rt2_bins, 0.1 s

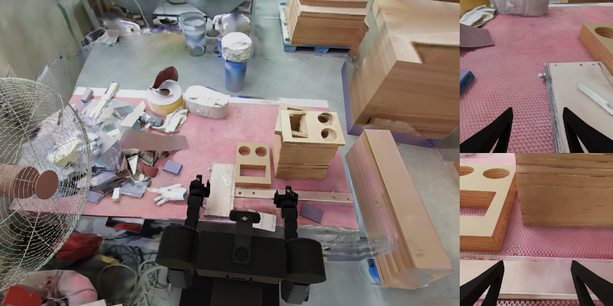R 434 -227 68, 90 3 -43, 6 -100 6, 73. L 444 215 81, 91 -3 -41, -2 -100 1, 55. Camera -183 37 1282, 57 3 -82, 10 -99 3

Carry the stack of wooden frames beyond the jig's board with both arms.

0 129 132 129 120 131 138 65 131 124 129 129 131 128 112
